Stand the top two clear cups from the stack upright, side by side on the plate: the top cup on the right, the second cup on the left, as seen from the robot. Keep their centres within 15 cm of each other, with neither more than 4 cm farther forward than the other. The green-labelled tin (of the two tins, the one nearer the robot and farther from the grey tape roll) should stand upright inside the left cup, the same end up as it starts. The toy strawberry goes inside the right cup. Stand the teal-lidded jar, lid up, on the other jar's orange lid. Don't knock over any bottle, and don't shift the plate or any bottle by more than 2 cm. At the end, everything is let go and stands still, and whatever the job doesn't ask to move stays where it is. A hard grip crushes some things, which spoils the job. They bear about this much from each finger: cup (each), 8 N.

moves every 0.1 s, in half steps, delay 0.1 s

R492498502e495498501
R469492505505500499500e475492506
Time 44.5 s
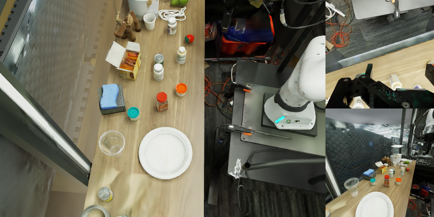C565 R564715444502599490463492408083e657620381

R433482507510498494500e445486514
R385472507516496493500e409480525
R333470497521496492500e370476535
R283478475521492492500e335480545
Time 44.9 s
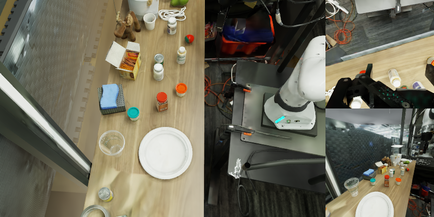C565 R556712444503600496465497406083e651619382

R242494442518490492500e305490548
R303504452510492494500e344498541
R285520423506492497500e333512539
R267532384501490503500e324528539
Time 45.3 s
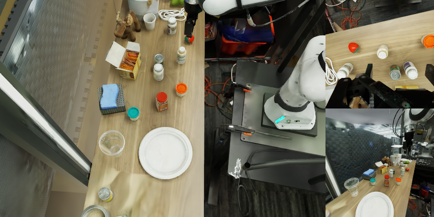C565 R526710435506600506472508404083e631617386

R315522404498494503500e364526530
R298536358493492505500e348542529
R290548321484490507500e339558526
R336536357487494506500e372550520
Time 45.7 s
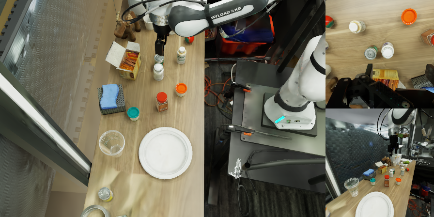C565 R498715416503600507479507403083e611621389

R330544319480494507500e364564518
R336546297473496507500e363578517
R373532345478500506500e392564514
R379532330472500504500e392574511
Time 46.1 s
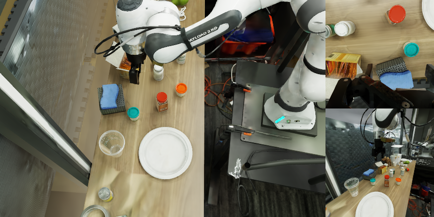C565 R475722387499600498484498401083e594628391

R389526329469502505500e398578508
R395520327467504504500e404580506
R412514346468506502500e416576502
R434510392477506500500e436560502
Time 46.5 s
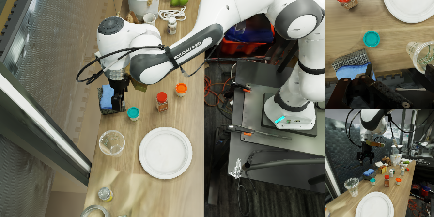C565 R462726361497599484486484402083e581637392

R454504443484506500500e459542504
R469498477491506499500
R480494495496506500500
R488492497496506500500
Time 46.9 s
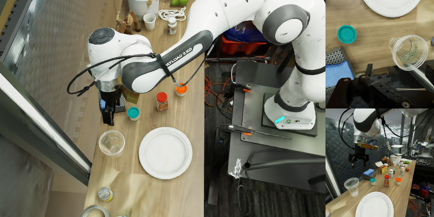C565 R456728351496597477486477404083e575642392

R490492497
R493494496
R495496497
hold
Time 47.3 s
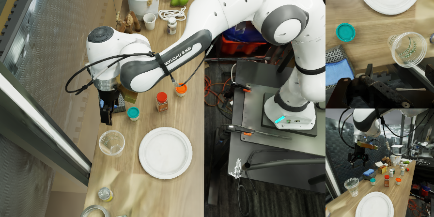C565 R455727351495597477484476404083e575643392

hold
hold
R504500500
R504498500
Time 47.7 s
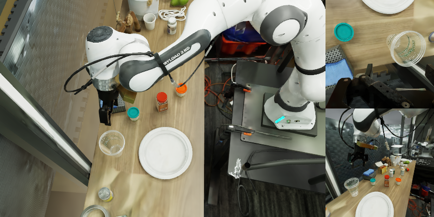C565 R454727351495597476483475405083e574643392

hold
hold
hold
hold
R500524493502500501460
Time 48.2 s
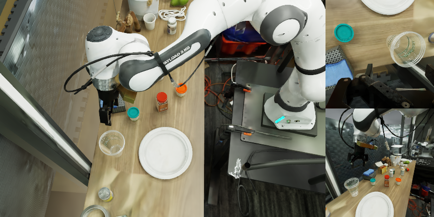C565 R455727351496597476483475405083e574644392

R498546483502500501460
R499562478502500501460
R495570476502500501460
R494564483502500504460
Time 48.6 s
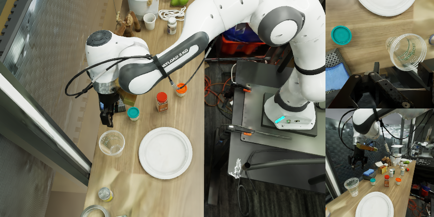C565 R455731349498597474483474405059e573645392

R493554489504500505464
R493540496506500506472
R494530499508500507481
R495520501508500507489
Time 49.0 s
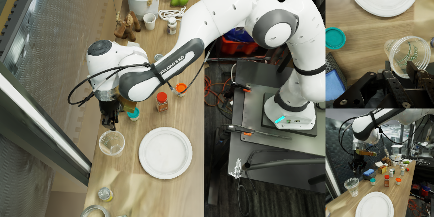C565 R455738346498596473483473405024e570648392

R495514504508500507500
R497512505509500505500
R496512507509500505500
R497512505507500504500
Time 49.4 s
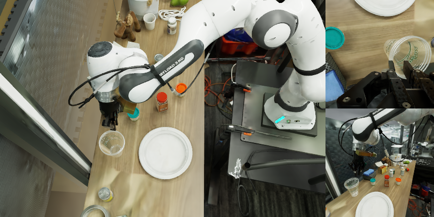C565 R455739346498596473483473405018e570648392

R497510505507500504500
R500506504
R501502505
R502498504
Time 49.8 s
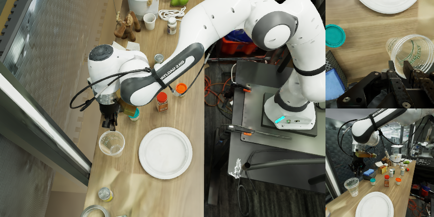C565 R454741346496597476484476404018e570648391

R504496505
R504494505
R503494502
R504494500
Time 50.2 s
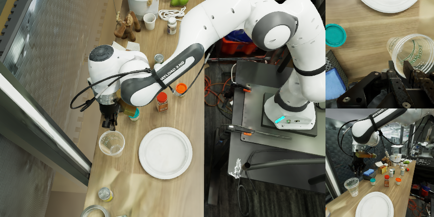C565 R454741346496597476483476404018e570648391

R504496500
hold
hold
hold
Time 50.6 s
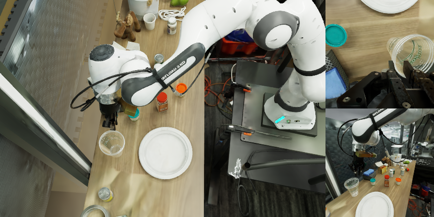C565 R454740346496597477484476404018e570647391

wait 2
R499512497
R499520495
R499526495
R495522493
R492522490
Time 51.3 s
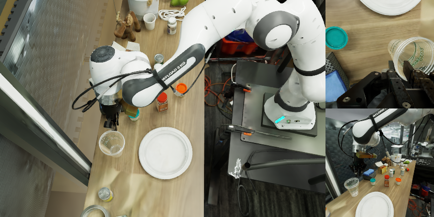C565 R455742347497597477483477404018e570647391

R490522489
R488526488
R486528487
R485528489
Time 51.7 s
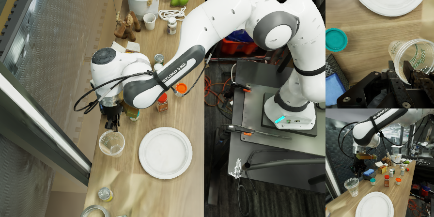C565 R456744346497597477483477404018e570648391

R484522491
R486518492
R485514494
R485512494
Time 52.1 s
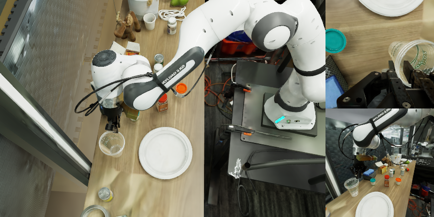C565 R456745346497597477483477404018e570648391

R485510494
R486510492
R488510493
R490508494
R490502497
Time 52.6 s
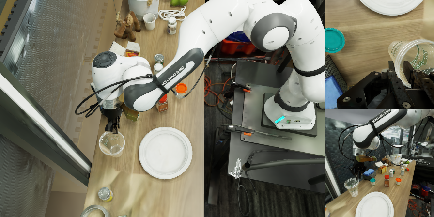C565 R455747345496597477483477404018e569649391

R491498499
R493496500
R496496500
hold
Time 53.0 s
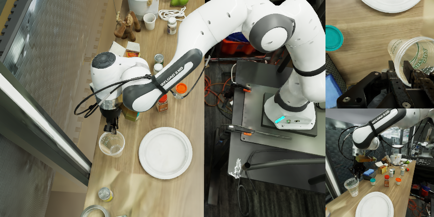C565 R454747345496597477483476404018e569650391

hold
R505500499
R504500500
R506500501
R504500500
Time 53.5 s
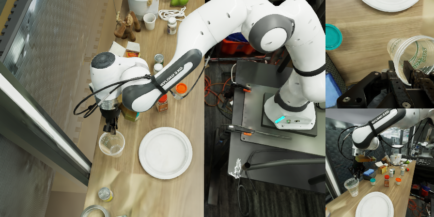C565 R454747345496597476483476404018e568650390

hold
hold
hold
hold
R502498501500500500484
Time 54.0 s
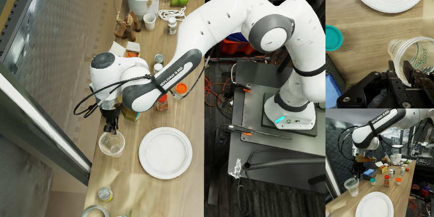C565 R454747345496597477483476404018e568650390

R502498501500500500484
R502498501500500500487
hold
hold
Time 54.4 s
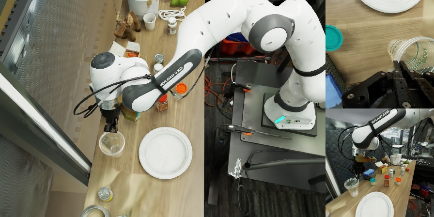C565 R454747345496597477483476404002e568650390

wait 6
R502486501
R502472501
R502432501
R502398501
R502368501
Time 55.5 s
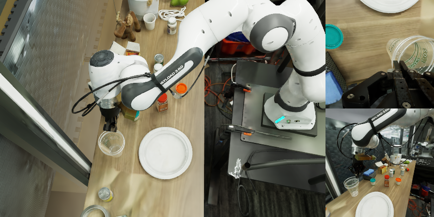C565 R454743345496597477484477404002e569649390

R504354500
R530366504
R557386506
R596440514
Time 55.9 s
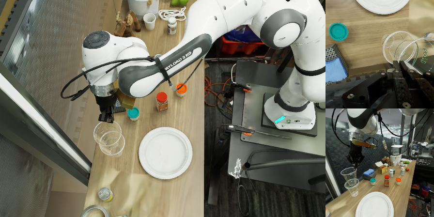C565 R455722345496597478484478404002e574643389

R627486521
R652522529
R663538535
R667542540
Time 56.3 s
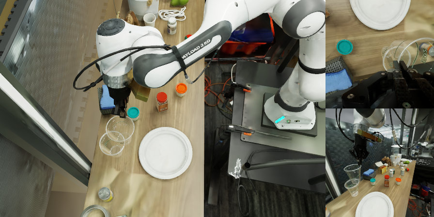C565 R469716347498597476483476405002e586633390

R668540542501500505498
R656548543502500508498
R644556543502500508498
R615566537504500509498
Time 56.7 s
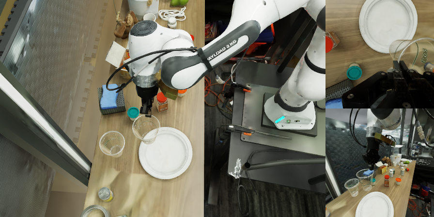C565 R490722350500597475483475405002e603623387

R587574533504500509498
R555570525501500510498
R533564519499500509498
R515546514499500509498
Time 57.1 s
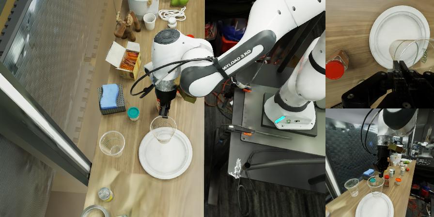C565 R503733353500597477483477404002e612620383

R506530510499500509498
R499516506498500508498
R495508504498500508498
R494504503498500508498
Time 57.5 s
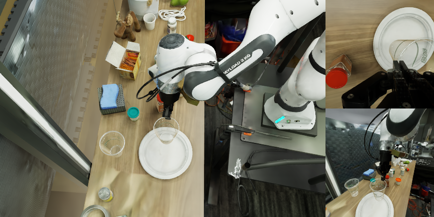C565 R505737354499597477483477404002e612620382

R494502503498500508498
R495502501496500507498
R495502501496500507498
R496502502
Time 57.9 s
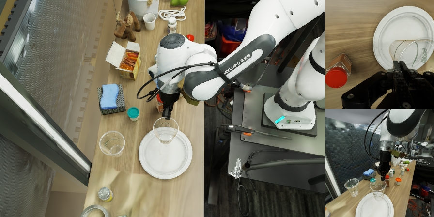C565 R505738354498597477483477404002e612620382

hold
hold
hold
R502496501
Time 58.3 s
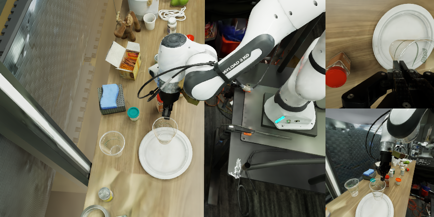C565 R504738355496597475483475405002e612620383

R502496501
hold
hold
hold
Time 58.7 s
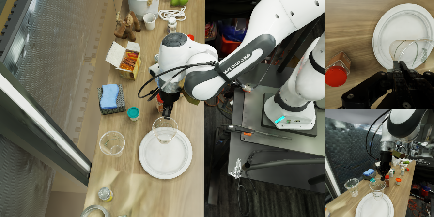C565 R504738355495597476484475405002e612620382

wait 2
R501518503
R501534505
R500542507
R499546506
R494544503
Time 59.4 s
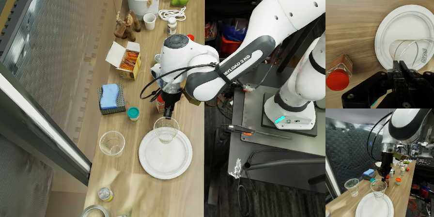C565 R505741356495597476483476404002e612620383

R492538502
R490532501
R490530501
R490530501
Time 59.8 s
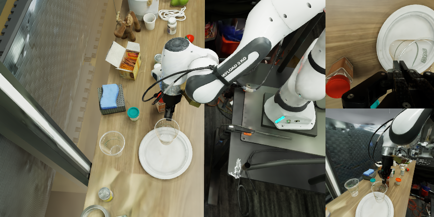C565 R506745356495597475483475405002e610620384

R490530501
R490528501
R490524501
R490518501
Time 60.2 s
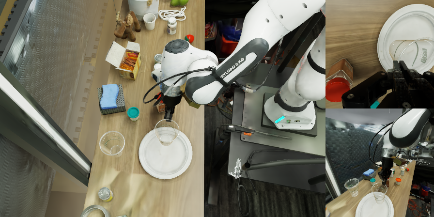C565 R506747356495597475482475405002e609621384

R490514501
R490512501
R490512501
R491512499
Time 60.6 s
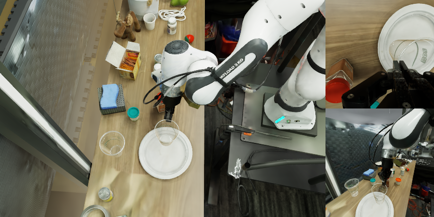C565 R506748356495597476483475405002e608621385

R492508498
R492504498
R492498498
R493496496
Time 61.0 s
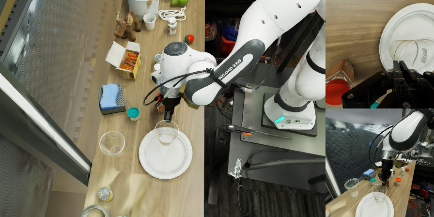C565 R505750356496597476484475404002e606622386

R496496495
R500496496
R502498497
hold
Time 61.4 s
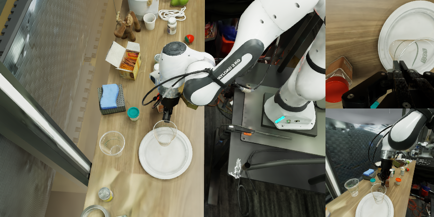C565 R504749356495597476484475405002e606622386

hold
R503500502
R503500502
hold
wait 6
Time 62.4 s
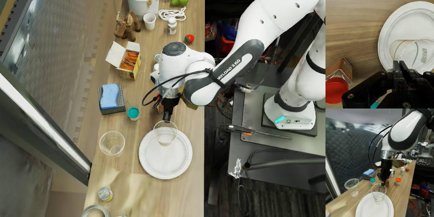C565 R505749356496597476483475405002e606622386

R502498501500498500514
R502498501502498501513
R500498500502500501510
hold
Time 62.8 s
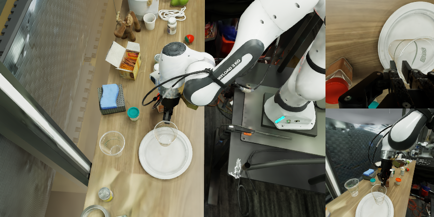C565 R505749356496597476484475404014e606622386

hold
hold
hold
hold
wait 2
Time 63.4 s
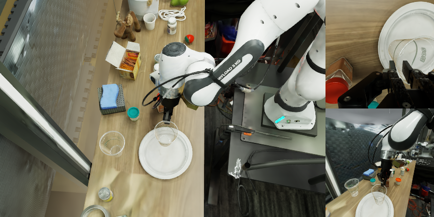C565 R505749356496597476484476404015e606622386

hold
R499480506
R498462511
R463454504
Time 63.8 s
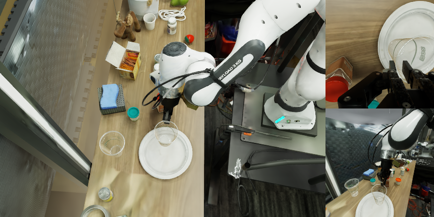C565 R504748356495597476484476404015e606622386

R429452495
R393464484
R369480474496500495500
R353496465492498493500
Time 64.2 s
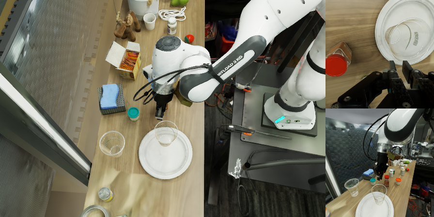C565 R495739356493598479484479404015e605622386

R344508462491498492500
R344514462491500492500
R347516464492500493500
R363520469492500493500
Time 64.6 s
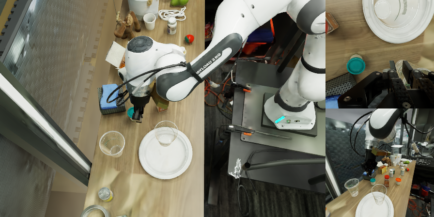C565 R476736351493598479484478404015e590630390

R376524471494500494500
R399534478494500494500
R416542481496500495500
R443546487496500495500
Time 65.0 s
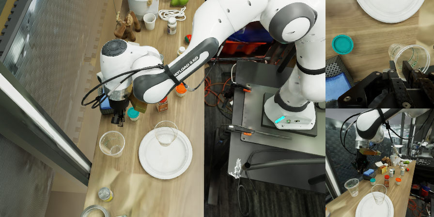C565 R460736348494597478484477404015e577640391

R463546492496500495500
R477538496496500495500
R487528499
R490522501
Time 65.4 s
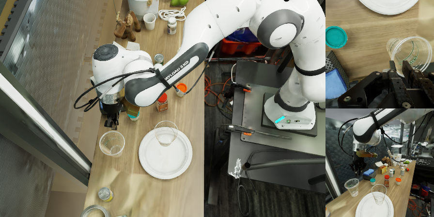C565 R455740346494597477484476404015e572645390

R493520500
R493520500
R496522500
R495520501
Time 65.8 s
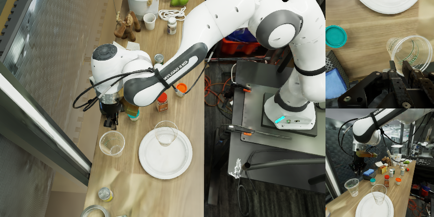C565 R455740346495597476483476404015e572646390

R496516500
R496508500
hold
R500496500
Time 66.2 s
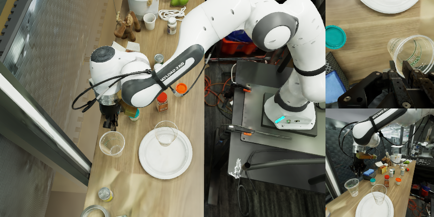C565 R454743346496597476483475405015e570648391

R502494501
R502496501
R503498502
R503498502
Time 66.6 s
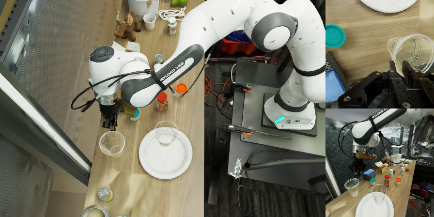C565 R454742346496597476483475405015e570648390

R503498502
R503498502
R503498502
R503498502
